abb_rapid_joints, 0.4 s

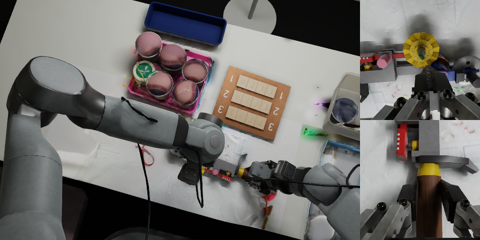R joints -35 44 -46 80 14 -11 -31, 323 -110 18, 6 49 -87, 99 -11 0, 28. L joints -1 -69 86 -90 37 -12 57, 314 42 74, 1 0 -100, 12 99 0, 0. Camera 142 42 1317, 22 6 -97, 26 -97 0
T_ROB_R: MoveAbsJ [-35.5,44.1,-46.0,79.5,14.3,-10.8,-31.3], vmax, fine, tool0;
T_ROB_R: g_MoveTo 27.6;
T_ROB_L: MoveAbsJ [-1.1,-68.8,86.3,-90.2,37.4,-11.5,57.3], vmax, fine, tool0;
T_ROB_L: g_MoveTo 0.0;

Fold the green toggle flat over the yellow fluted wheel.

T_ROB_R: g_MoveTo 0.0;
T_ROB_L: MoveAbsJ [0.0,-69.4,86.7,-89.3,38.0,-10.8,56.8], vmax, fine, tool0;
